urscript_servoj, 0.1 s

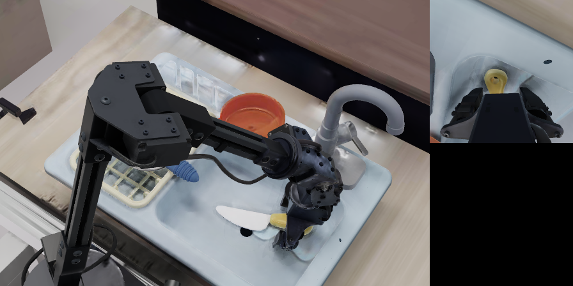R joints -33 16 27 18 50 21, 258 -132 17, 4 19 -98, -92 -39 -11, 51. Camera -161 -312 794, 49 35 -80, 58 -82 0
servoj([-0.5798, 0.2804, 0.4688, 0.3185, 0.8677, 0.3592])
rq_move(0)

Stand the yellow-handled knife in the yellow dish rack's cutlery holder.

servoj([-0.5567, 0.2975, 0.4556, 0.2631, 0.8884, 0.4181])
rq_move(39)
